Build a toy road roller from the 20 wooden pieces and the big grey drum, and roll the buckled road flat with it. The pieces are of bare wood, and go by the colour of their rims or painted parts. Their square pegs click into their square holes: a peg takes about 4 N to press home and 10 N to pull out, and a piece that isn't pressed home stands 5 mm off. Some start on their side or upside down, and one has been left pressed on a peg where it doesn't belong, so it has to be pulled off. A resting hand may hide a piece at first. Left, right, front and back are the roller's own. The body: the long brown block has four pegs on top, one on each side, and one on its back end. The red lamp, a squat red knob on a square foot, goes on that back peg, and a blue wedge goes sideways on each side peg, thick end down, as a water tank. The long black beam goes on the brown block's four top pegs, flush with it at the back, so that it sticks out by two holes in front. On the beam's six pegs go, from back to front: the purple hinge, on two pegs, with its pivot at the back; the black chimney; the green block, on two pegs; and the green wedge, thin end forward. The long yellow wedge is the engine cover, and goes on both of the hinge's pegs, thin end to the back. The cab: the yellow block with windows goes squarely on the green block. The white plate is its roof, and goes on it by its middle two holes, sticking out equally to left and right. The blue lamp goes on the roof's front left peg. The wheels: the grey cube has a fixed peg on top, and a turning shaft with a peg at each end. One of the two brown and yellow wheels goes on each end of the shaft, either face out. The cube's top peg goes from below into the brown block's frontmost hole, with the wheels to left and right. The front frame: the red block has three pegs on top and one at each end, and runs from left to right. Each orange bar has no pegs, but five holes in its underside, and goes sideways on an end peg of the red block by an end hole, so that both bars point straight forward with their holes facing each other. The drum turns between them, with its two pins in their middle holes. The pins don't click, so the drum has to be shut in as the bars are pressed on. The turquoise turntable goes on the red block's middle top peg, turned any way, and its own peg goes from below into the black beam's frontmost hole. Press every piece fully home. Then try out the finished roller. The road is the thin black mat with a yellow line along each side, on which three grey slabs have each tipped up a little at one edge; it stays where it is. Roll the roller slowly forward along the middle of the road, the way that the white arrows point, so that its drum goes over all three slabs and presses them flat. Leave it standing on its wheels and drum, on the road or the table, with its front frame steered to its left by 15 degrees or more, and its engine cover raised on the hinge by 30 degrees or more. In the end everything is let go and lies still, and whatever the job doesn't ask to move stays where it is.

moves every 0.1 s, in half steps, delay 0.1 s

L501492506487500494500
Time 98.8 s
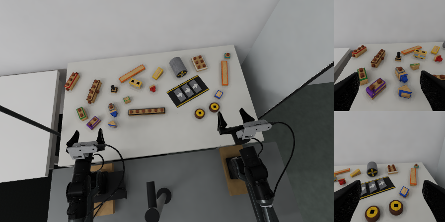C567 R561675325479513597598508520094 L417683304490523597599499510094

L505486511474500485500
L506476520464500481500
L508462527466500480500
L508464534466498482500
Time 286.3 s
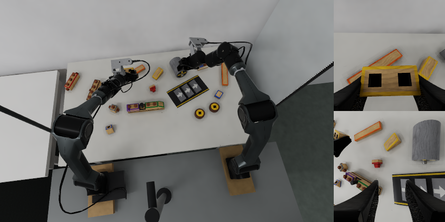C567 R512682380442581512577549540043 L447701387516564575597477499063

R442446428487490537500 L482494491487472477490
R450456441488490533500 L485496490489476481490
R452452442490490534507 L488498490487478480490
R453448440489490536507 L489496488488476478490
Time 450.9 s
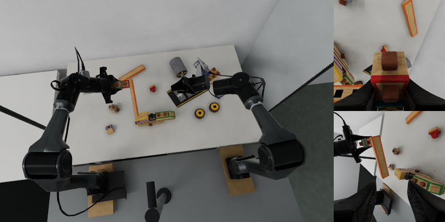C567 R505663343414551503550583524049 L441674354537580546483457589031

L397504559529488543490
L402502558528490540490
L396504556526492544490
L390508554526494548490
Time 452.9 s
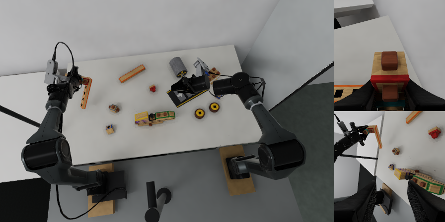C567 R505663343414551503550583524049 L390684367478571567535442574031

L465462535521522540490
L470462535520522539490
L471462536521524538490
L473462537519524537490
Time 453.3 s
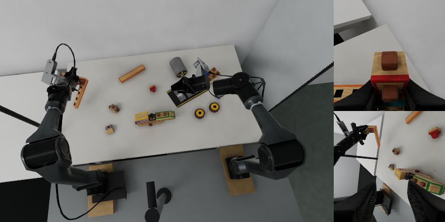C567 R505663343414551503550583524049 L385684368473568569545446571031

L474462536519526537490
L482462534518524531490
L489462531518520527490
L495460533519518522490
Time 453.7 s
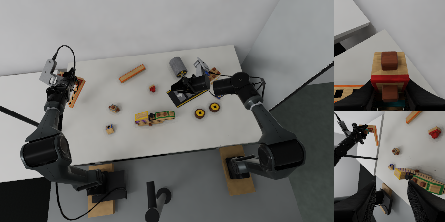C567 R505663343414551503550583524049 L382685368472565570553449568031

L496460531519514518490
L496460531519516518490
L496460531519516518490
L497464529518514517490
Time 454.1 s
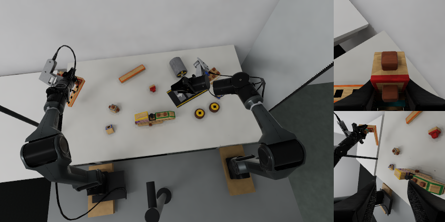C567 R505663343414551503550583524049 L382684369471564572555449567031

L501470524514512512490
L502476518512508508490
L503480514509504504490
L502486508506502502490
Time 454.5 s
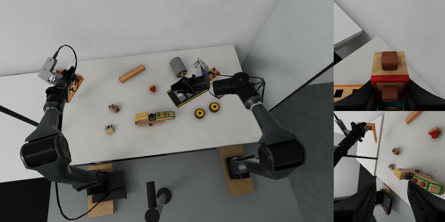C567 R505663343414551503550583524049 L381681371472559576561450561031

L501490506
L501494503
L501494503
L501494503
L501496503
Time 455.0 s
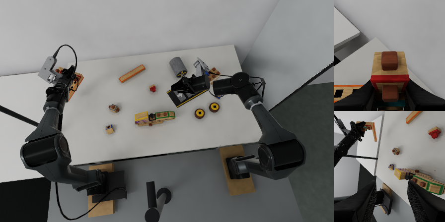C567 R505663343414551503550583524049 L381680372472557577562450560031

hold
hold
L492502502501508513490
L481504504501518527490
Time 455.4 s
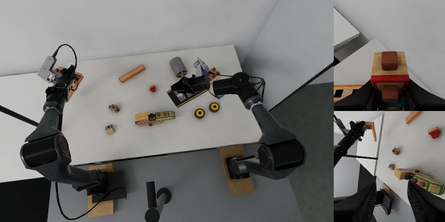C567 R505663343414551503550583524049 L381680372472557577562449560031

L476510503500526536490
L478518500498530539490
L488524497496534538490
L495524497497534537490
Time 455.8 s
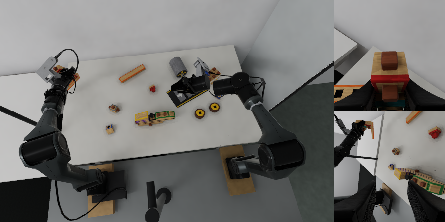C567 R505663343414551503550583524049 L377680373473550582578461550031

L502526494497536534490
L506528492495536533490
L510532488495538530490
L515536484494538527490
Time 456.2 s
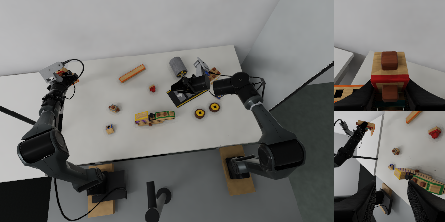C567 R505663343414551503550583524049 L378683373482547587592478531031

L519536482495534523490
L518534481495530518490
L518532481496526514490
L515530481497522512490
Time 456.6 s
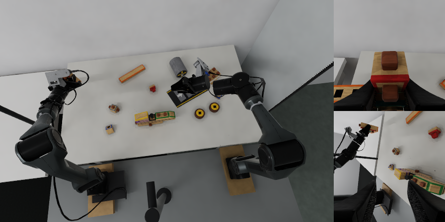C567 R505663343414551503550583524049 L381688371495546588599491510031

L513530480497518508490
L512528479496516507490
L512528479497514505490
L512528479495514504490
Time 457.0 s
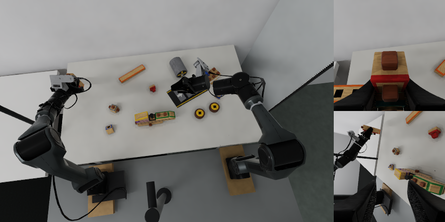C567 R505663343414551503550583524049 L385691369505547588600498496031

L512530479496514502490
L513530477496514502490
L514532476496514502490
L515530474497514501490
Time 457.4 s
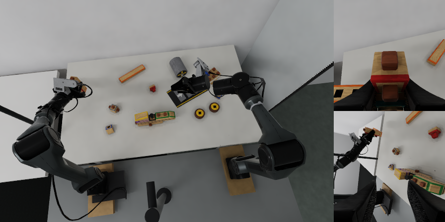C567 R505663343414551503550583524049 L388693366514548586599501483031

L515530474496514499490
L515532474496512499490
L518532473497512498490
L519532472497512498490
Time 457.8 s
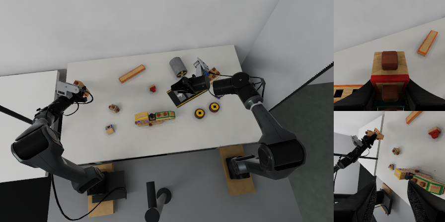C567 R505663343414551503550583524049 L393697361525550583595503469031

L517532471497514498490
L517532471498514496490
L520532470496514495490
L521534468497512493490
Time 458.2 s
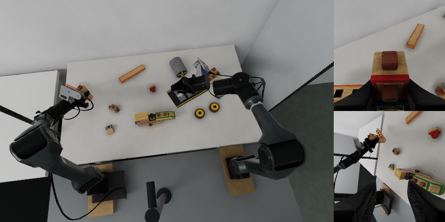C567 R505663343414551503550583524049 L397700357535551579590504457031

L519538472497508493490
L513540477497504493490
L506532487497500493490
L502530494497496493490
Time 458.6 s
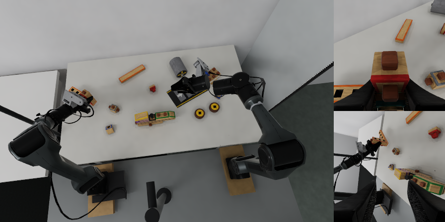C567 R505663343414551503550583524049 L400704353541551575587504450031

L499530497497494493490
L499530497497492493490
L499528497498492492490
L498528499500490493490
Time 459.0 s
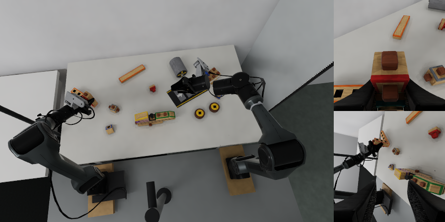C567 R505663343414551503550583524049 L400707352542552574586504448031

L497522501500490493490
L497522501500490493490
L497520501498490492490
L498518499498490492490
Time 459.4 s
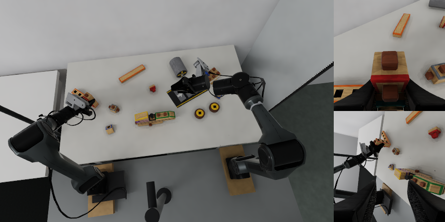C567 R505663343414551503550583524049 L400709352542552574586504448031

L498514499498490492490
L498510499498490492490
L498510499498492492490
L499510497498492492490
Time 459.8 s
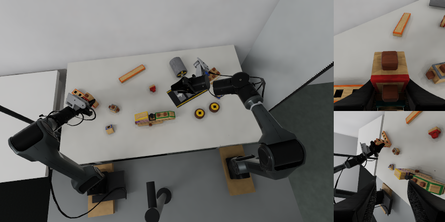C567 R505663343414551503550583524049 L400710353542552574586504449031

L498510499498490492490
L498508499499492494490
L498506499
L499504497
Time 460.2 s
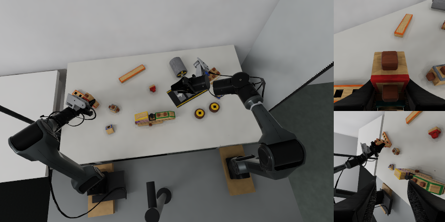C567 R505663343414551503550583524049 L400710353541550576588501452031

L501504498
L501504498
L501504498
L501504498
L501504498
L501504498
L501504498
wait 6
R505526518503502485500 L500502500
R508552534503504473500 L500500500
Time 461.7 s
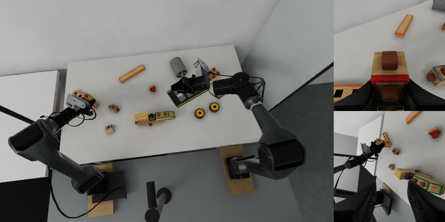C567 R505663343414551503550583524049 L400710353541550576588501452031

R509554537503504473500
R514568548502506468500
R517574557504508464500
R518562553505508470500
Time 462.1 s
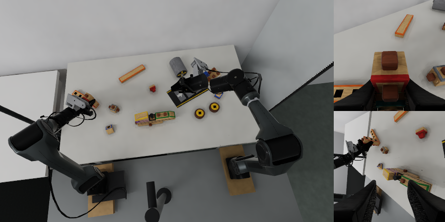C567 R506670346423563503562574526049 L400710353541550576588501452031

R522562558508508469500
R524564566512508467500
R521554559513508470500
R525554564515508469507 L500500500500500500519
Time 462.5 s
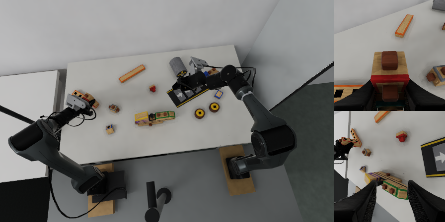C567 R509681354435576506574561527049 L400710353541550576588501452031

R528554574519508464507 L500500500500500500519
R524542566517508471500 L500500500500500500516
R525542574523508469510 L492476490
R529542584526506467510 L483456479
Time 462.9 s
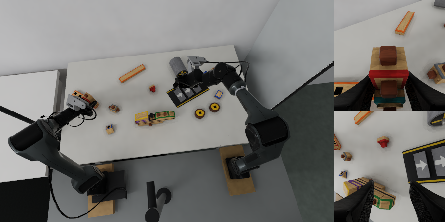C567 R511688360446584509582549529058 L399711352540552575588501453049

R525530574525506473505 L484456480
R525528581529506471510 L487444477506500499500
R526526591534504467510 L487438472507502500500
R521514581531504475505 L493448478
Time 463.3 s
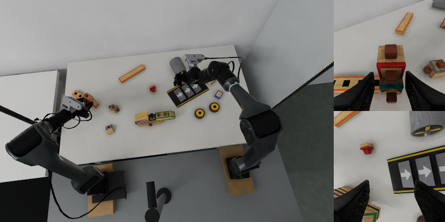C567 R513695368459590515588535532071 L396707348540553575588501453049

R519508577532502478510 L497442483
R518502579533502479510 L499434487503500499500
R514498584536502478511 L498444492
R513494585539500478507 L497462501
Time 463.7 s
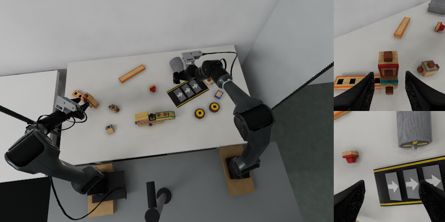C567 R514700376469593522591522535085 L396699344540553575588501452049

R510490586539498480500 L497478505
R508486586541498482500 L494482508
R503482586541496482500 L494482508506498499500
R500476584542496484500 L494482508506498499500
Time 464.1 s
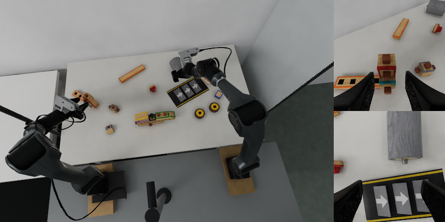C567 R515705385479593530592508539089 L396697344541553574588501452049

R500470572538496487500 L496484507
R500470565534496492500 L496488507
R499470559532496495500 L497494505
R497468558531496497500 L498496503
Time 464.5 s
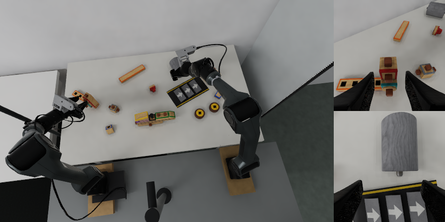C567 R514708389484592535592501540089 L396696344541552575588501452049

R497466555531496497500
R495464554531496497500
R496464553531496497500
R496462553530496498500
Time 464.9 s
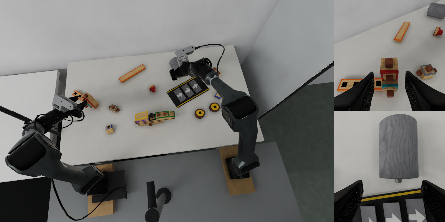C567 R514710392485592537591499541089 L395695345540551576588501452049

R497458548528496497500
R496452546527496499500
R499450542527496499500
R501450539527496499500
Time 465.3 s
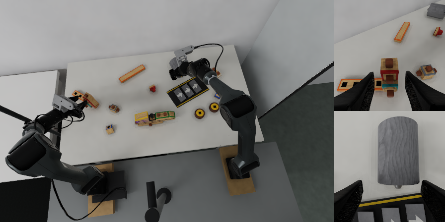C567 R513712394486592538591498541089 L395695345540551576588501452049

R500452536527496499500
R500452536527496499500
R500456533523498501500
R499462523519498500500
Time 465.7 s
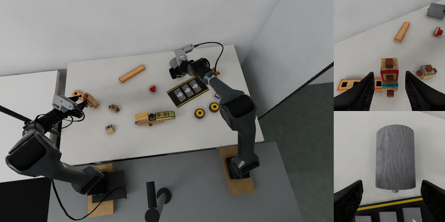C567 R514710396486590542591495541089 L395695345540551576588501452049

R500472514512498501500
R500484507507498500500
R499496502
hold
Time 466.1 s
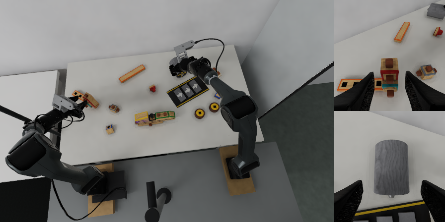C567 R513706399485587548591492542089 L395695345540551576588501452049

hold
hold
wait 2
R499520509
R496536514
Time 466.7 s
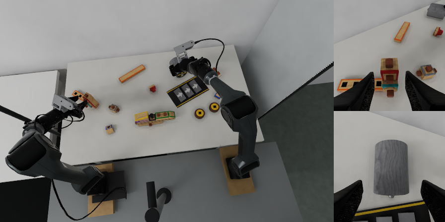C567 R513706399485586548590492542089 L395695345540551576588501452049

R496542517
R499548516
R500544514
R500536514
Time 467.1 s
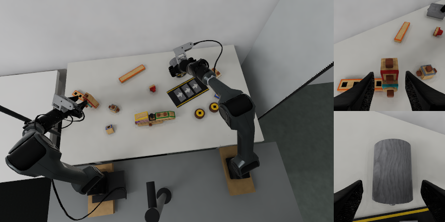C567 R513712401485586548590492542089 L395695345540551576588501452049

R500530514
R499522512
R501518513
R501516513
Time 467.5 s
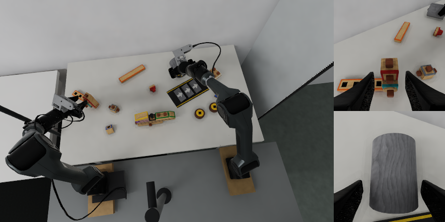C567 R512716401485587548590492543089 L395695345540551576588501452049

R500518514
R501514513
R502510511
R502506511
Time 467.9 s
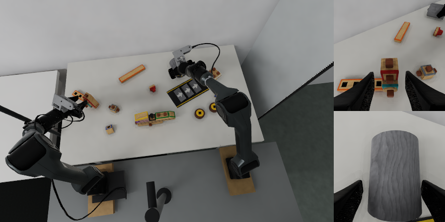C567 R512718402485587548590492543089 L395695345540551576588501452049

R502504511
R503502509
R502502508
R503502509
R503502507499502502460
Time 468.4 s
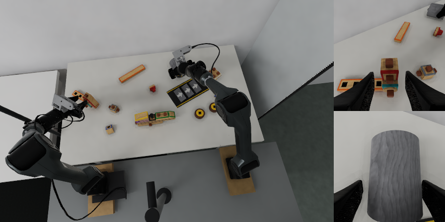C567 R512718402485587548590492543089 L395695345540551576588501452049

R503502507499502502460
R505502503499502502460
R502502501499502502460
R502502501499502502460
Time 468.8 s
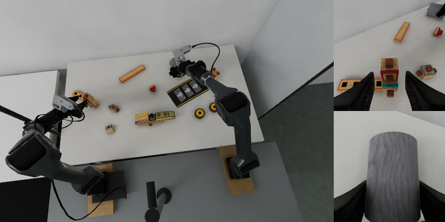C567 R512718403485586548590492543070 L395695345540551576588501452049

R503502499499502502460
hold
hold
hold
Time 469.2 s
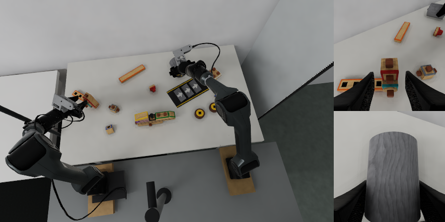C567 R512718403485586548590492542070 L395695345540551576588501452049

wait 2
R497466505506498499490 L499470523507488493500
R493430510510496499490 L499440545516476487500
R482416524523490498490 L496418557520468480500
R469402537537482495490 L496412560523464477500
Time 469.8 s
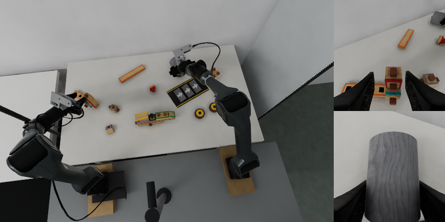C567 R512715404485586549590492542070 L395688350535544583592499461049

R458402542545476496490 L496412553522466474500
R445406540553472496490 L497410548523466472500
R433406532553468499490 L497412541523470469500
R426406525552468501490 L498412535521470468500
